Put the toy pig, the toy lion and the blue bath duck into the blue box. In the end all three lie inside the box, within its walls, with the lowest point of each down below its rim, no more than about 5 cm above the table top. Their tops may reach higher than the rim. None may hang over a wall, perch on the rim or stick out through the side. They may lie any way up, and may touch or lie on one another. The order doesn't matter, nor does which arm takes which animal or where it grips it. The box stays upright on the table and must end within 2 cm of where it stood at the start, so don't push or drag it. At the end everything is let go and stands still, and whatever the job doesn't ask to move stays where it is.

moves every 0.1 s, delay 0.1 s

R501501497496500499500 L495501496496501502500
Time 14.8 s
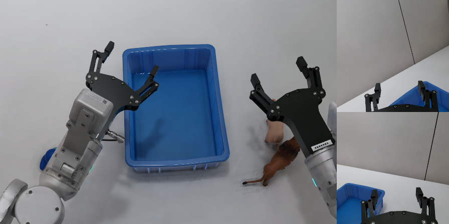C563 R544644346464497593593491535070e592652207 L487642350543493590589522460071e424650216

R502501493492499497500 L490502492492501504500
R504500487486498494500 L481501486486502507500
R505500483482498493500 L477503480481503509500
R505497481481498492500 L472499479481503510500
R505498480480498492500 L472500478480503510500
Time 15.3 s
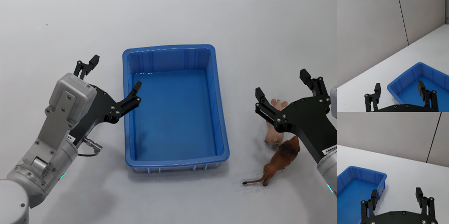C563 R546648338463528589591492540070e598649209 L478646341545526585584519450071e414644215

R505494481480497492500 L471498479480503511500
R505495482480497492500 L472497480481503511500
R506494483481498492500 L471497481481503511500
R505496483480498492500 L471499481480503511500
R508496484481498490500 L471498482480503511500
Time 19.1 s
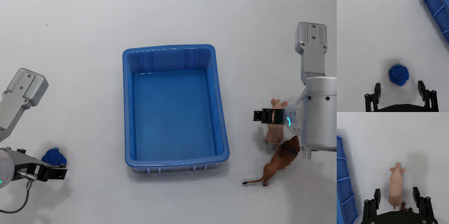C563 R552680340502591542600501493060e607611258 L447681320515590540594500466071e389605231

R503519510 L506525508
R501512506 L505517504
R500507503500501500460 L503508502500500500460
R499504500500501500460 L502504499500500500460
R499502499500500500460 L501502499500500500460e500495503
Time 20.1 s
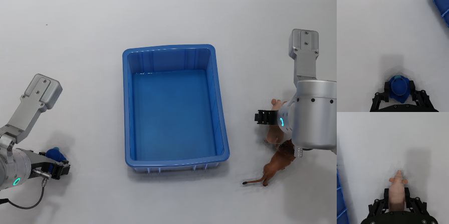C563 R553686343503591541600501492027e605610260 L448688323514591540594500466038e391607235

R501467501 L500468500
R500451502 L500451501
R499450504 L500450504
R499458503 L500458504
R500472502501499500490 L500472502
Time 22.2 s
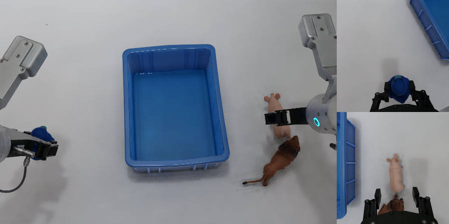C563 R554668337493591542599501514059e615603255 L448664323514591540594500466038e389598235

hold
R499508501
R499515503
R498525507
R498532511
R498533511
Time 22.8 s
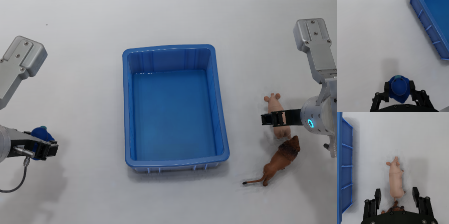C563 R554677341493590543599500515059e613605256 L448664323514591540594500466038e389598235

R499531511
R499522509
R500515505
R500507503500500500460
R500503500500500500460
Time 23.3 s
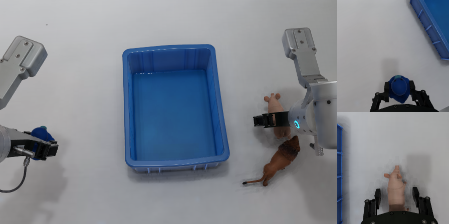C563 R553686344493591542599500515047e608609258 L448664323514591540594500466038e389598235

R499501500500500500460
R499501499500500500471
R499501499500500500473
R500502500500500500473
R500502500500500500473
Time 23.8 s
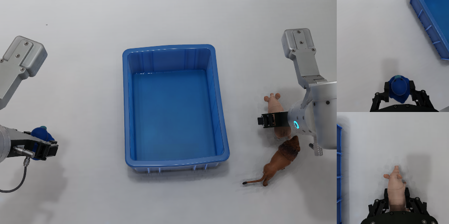C563 R553686345493590542599501515027e609608258 L448664323514591540594500466038e389598235

hold
R500494499
R500487499
R500467500
R500450502
R499449504
R499456504e502490502
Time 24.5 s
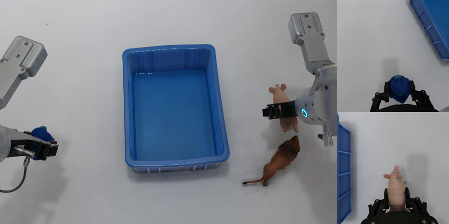C563 R553671344493591541599501515027e610605258 L448664323514591540594500466038e389598235

R500470502e501493502
R500480502
R501490501
R500496501
hold
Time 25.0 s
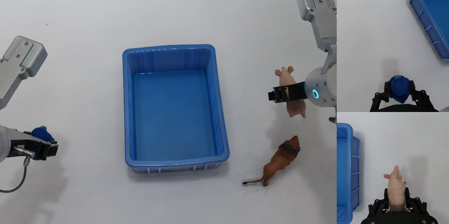C563 R553663344493591542599501515027e610602259 L448664323514591540594500466038e389598235

hold
R489499499
R477498498500499500490
R455498496500497500490
R442499495500496500490
R434499494500495500490
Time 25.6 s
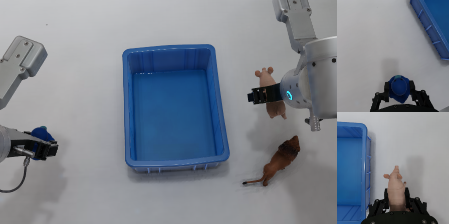C563 R537662342492591542598500518027e602602264 L448664323514591540594500466038e389598235

R437499495500496500490
R436498495500497500490
R436499495500497500490e455494518
R443509495500496500490e458497514
R451517497500497500490
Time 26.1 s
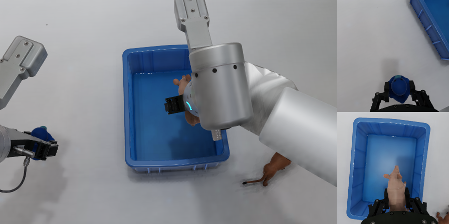C563 R505663339489591541597500524027e583604272 L448664323514591540594500466038e389598235

R474533498
R491544498
R503544499
R500536498
R500525498
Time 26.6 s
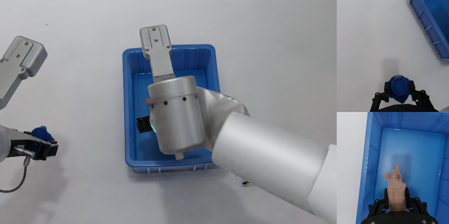C563 R498681339489591541597501525026e574609272 L448664323514591540594500466038e389598235

R500517498
R500508500
R499503500
hold
hold
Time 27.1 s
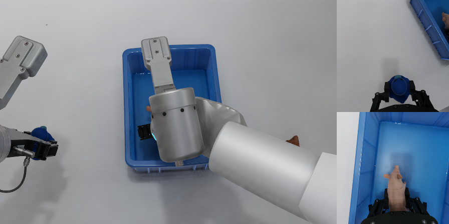C563 R498685338489591541597500525026e573611271 L448664323514591540594500466038e389598235

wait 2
R500500500500500500517
R500500500500500500517
R500492500500500500514 L509500506
R500483500 L519500513
R500463501 L536500522500499500490e523501534
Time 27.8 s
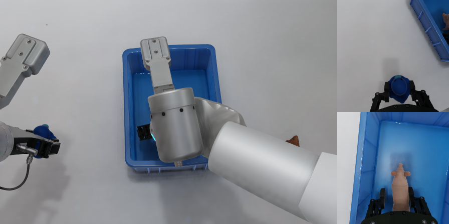C563 R498683338489591540597500525042e575610272 L452664325514591540594501466037e393599240

R501448501 L547500529500498500490e533500543
R520453498502495500521 L553498533500499500490
R539467492501489500521 L553498534500498500490
R556485488500488500513 L554499534
R557494486501487501500 L554500534500499500490
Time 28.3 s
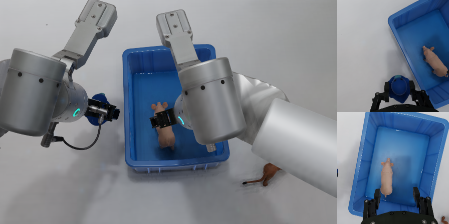C563 R512665335484591539593500537062e590603269 L477664342513591540595500470037e412600259

R561499484500486500500 L553500534500498500490
R561501483499486500500 L553499533500497500490
R560500484500486500500 L545510528
R561500483500487500500e544481462 L538522524
R554500484499489500500e536477466 L518537512
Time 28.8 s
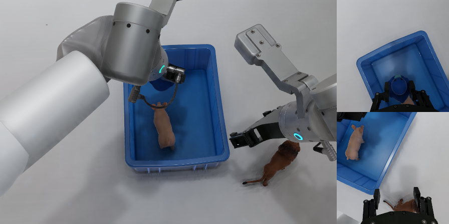C563 R543665328474590533580501561062e616599254 L501667358512590541596500472037e438601271

R549499487500490499500 L506545502
R534499490500493499500 L497543498
R524500493500495500500 L499536497
R510499497 L501524498
R505499500 L500518498
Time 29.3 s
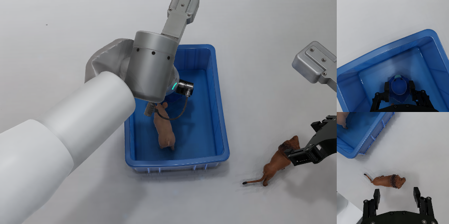C563 R559665324470591530571500570062e627592244 L502685359511591541596500473037e447606271

Re500492502 L500509499
Re500492502 L500504498
R502498501 L501502499
hold
hold
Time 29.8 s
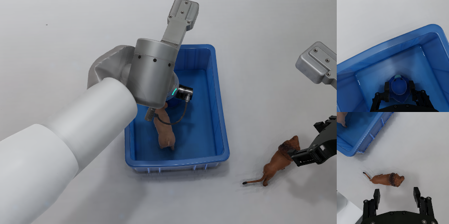C563 R559665324470591530571500570062e627590244 L502687359511591541596500473037e448607271

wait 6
R497508502 L500500500500499500523
R495516503 L500500500500499500523
R492526505 L500500499500500500519
R491532508 L499498500500500500505
R492525506 L499489501
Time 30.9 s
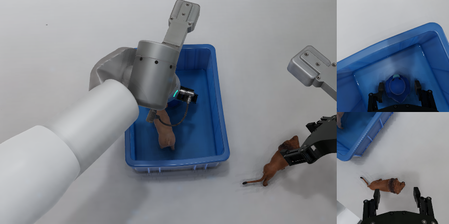C563 R556673327470590531571500570062e625592246 L503687358511591540596500473059e447607271

R495517503 L498481502
R498508503500500499460 L498460503
R499504500500500499460 L498444503
R499502500500500500460 L486443495503504499511
R499502499499500500466e499494502 L473451485503509498511
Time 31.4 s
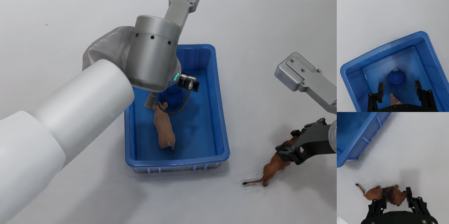C563 R555677328471591531572500570033e623594249 L502669356513591540595500470063e438602270

R499502499499500500467e499494503 L454468475503513499507
R500502499500500500467 L449477469504516499500
R500494499500500500467 L446483465503517499500
R500487499 L447484464503516498500e436477461
R499467500 L451486468503514499500e447473461
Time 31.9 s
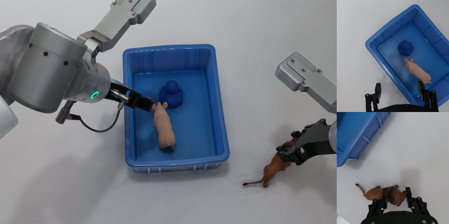C563 R555676327471591530572500570033e623591249 L479658339528588538583498444069e408596258

R499451501 L453486473503512500500
R499450504 L468489480502509500500
R498457503 L477492488502505500500
R498471501 L491495494
R498480501e500484500 L495497499
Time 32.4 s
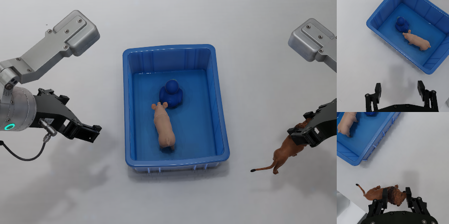C563 R555655328471591530572500569033e624586248 L464654329534587536574500433069e393588245

R499491500e500487500 L499497501e500491500
R501496501 L499497502e500491500
L497497503
L498497502
L498498501
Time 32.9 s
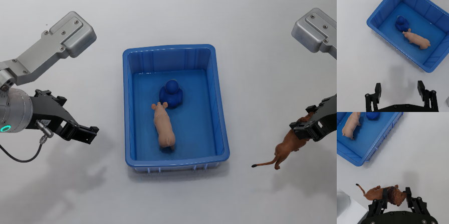C563 R555653327471591530572500570033e623582250 L465654329534587536574500432069e393587244

L499498502
L499498502
L499498502
L498498502
L498498501
L499498501
L499497502
L498497502
R491500505500496500490 L499498501
R482500509500493500490 L499498501
R466500516500489500490 L499498502
R455500521500485500490 L499498502
R448499524500482500490e456485539 L499498501
R448499526500482500490e450484537 L499498501
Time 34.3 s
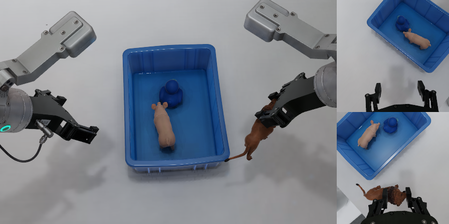C563 R535653335463590522553501585033e610580261 L465654329534587537574500432069e393587244

R450499528500482499490 L499498501
R450500528500482499490 L499498501
R461514522501487499490 L499498501
R473528517501492499490 L499498502
R490542507499496499490 L499498502
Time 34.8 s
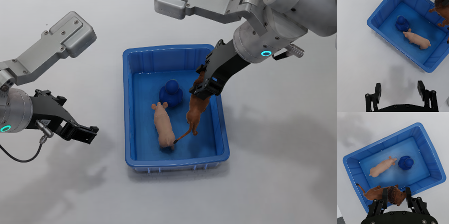C563 R513657346459590512527500596033e586579274 L465654329534587537574500432069e393587244

R497545501 L499498501
R502540499 L499498501
R501532499e496522500 L499498501
R500521500 L499498501
R498515499 L499498501
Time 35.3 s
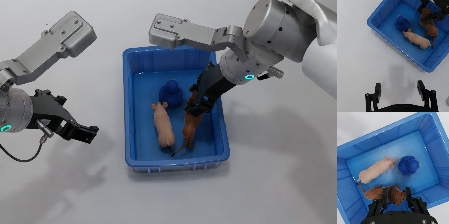C563 R513674346459591511526500596033e580588276 L465654329534587537574500432069e393587244

R498507500 L499499501
R499503500
hold
hold
R499500501500501500521
R499500501500501500521
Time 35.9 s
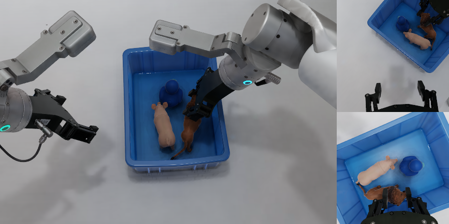C563 R512676346459591511527500596034e580589275 L464654329534587537574500432069e392586244

R499492500500500500518
R500484499
R506467495500500500518
R513454490500500500517
R521457486501500501511
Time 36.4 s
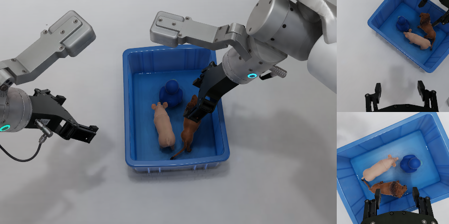C563 R515664344460591511527500596068e585584274 L464654329534587537574500432069e392586244

R525467481
R520481484
R512486490
R505494494
R502498498
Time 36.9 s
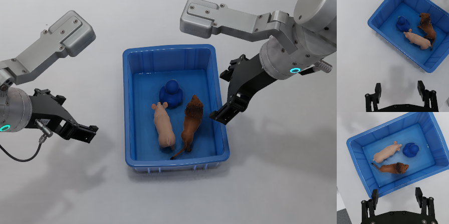C563 R524654338459591512527500596069e597577270 L464654329534587537574500432069e392586244

hold
hold
hold
hold
hold
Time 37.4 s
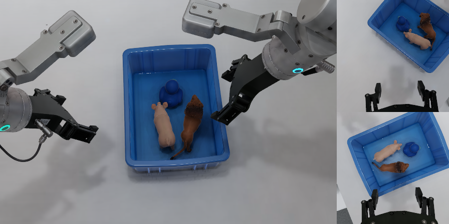C563 R524654338459591511527500596069e598577269 L464654329534587537574500432069e392586244

hold
hold
hold
hold
hold
